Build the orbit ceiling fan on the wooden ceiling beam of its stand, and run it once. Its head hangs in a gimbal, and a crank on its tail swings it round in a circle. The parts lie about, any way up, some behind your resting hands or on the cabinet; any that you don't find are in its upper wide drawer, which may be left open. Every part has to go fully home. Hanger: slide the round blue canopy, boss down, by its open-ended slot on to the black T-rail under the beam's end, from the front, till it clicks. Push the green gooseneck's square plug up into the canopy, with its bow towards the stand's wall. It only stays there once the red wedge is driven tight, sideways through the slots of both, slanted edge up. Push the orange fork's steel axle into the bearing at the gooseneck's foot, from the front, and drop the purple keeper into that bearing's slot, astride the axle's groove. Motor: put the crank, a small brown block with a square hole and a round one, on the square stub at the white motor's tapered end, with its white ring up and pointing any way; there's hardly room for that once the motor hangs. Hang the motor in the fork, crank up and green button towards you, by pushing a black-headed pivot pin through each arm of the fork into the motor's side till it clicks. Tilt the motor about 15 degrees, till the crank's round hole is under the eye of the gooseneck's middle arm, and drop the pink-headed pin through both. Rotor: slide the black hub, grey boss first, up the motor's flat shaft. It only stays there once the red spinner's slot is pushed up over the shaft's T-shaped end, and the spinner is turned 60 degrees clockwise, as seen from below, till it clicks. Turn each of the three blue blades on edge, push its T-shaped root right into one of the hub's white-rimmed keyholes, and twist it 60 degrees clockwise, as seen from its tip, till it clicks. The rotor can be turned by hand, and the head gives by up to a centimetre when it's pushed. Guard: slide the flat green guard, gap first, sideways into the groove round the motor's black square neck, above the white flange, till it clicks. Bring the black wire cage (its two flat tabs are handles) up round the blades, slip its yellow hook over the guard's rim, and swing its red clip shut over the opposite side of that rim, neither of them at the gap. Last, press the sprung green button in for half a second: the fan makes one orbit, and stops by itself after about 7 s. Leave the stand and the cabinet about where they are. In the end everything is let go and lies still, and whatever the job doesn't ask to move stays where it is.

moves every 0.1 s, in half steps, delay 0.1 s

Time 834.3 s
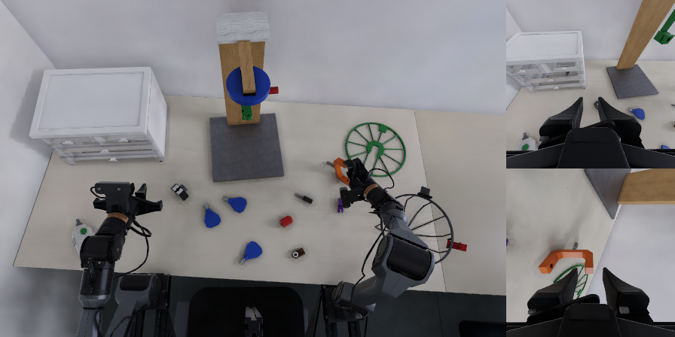C568 R583745351475557578466419548042 L425700318503560580600500497025

R497518520 L502504500
R499514516 L502504500
R499514514 L502504502
R499514514 L502504502
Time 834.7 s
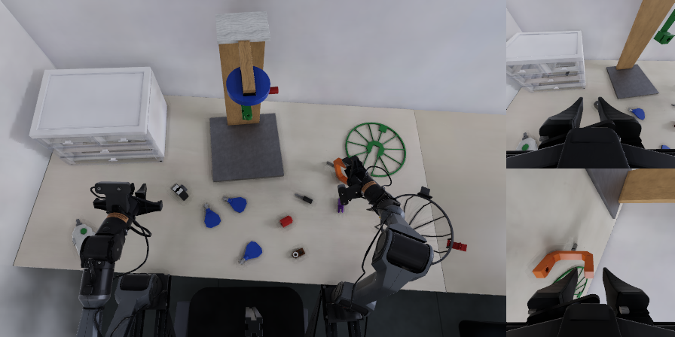C568 R582746354475557578466419548042 L425700318503560580600500497025

R499516516 L502504500
R499516516 L502504500
R501512510 L504504500
R500508506 L504504500
